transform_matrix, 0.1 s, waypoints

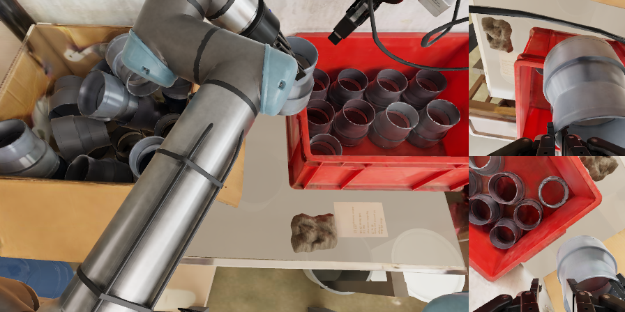R 617 -75 486, 18 26 -95, -79 61 2, 36. L 549 6 450, 3 -65 -76, 99 14 -9, 9. Camera 169 111 890, 40 3 -91, 3 -100 -2
right matrix: -0.587 -0.790 0.175 0.617 -0.747 0.612 0.260 -0.075 -0.313 0.022 -0.949 0.486; gripper: 0.036
left matrix: -0.166 0.986 0.029 0.549 0.744 0.145 -0.653 0.006 -0.648 -0.087 -0.757 0.450; gripper: 0.009

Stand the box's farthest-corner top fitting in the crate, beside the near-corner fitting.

right matrix: -0.588 -0.790 0.174 0.618 -0.745 0.613 0.263 -0.075 -0.314 0.025 -0.949 0.487
left matrix: -0.079 0.997 -0.013 0.542 0.744 0.050 -0.666 -0.037 -0.663 -0.062 -0.746 0.435; gripper: 0.000
